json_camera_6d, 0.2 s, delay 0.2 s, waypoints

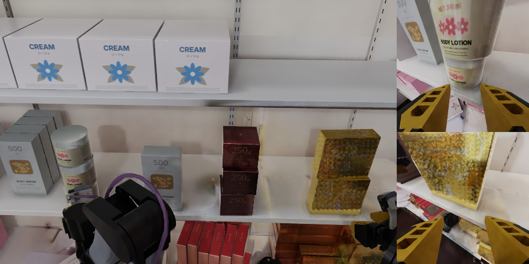R 438 233 855, -42 -16 89, 90 -21 38, 65. L -312 202 888, -37 -35 86, 93 -19 32, 45. Camera 662, 0 -86 -51
{"right": {"position": [0.438, 0.233, 0.855], "rotation": [-0.130, -0.965, -0.228, 0.899, -0.212, 0.385], "gripper": 0.065}, "left": {"position": [-0.312, 0.202, 0.888], "rotation": [-0.050, -0.918, -0.393, 0.928, -0.188, 0.322], "gripper": 0.045}}

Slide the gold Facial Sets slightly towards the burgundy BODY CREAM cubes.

{"right": {"position": [0.436, 0.230, 0.853], "rotation": [-0.128, -0.958, -0.256, 0.891, -0.224, 0.396], "gripper": 0.064}, "left": {"position": [-0.313, 0.202, 0.888], "rotation": [-0.053, -0.915, -0.400, 0.931, -0.190, 0.311], "gripper": 0.045}}
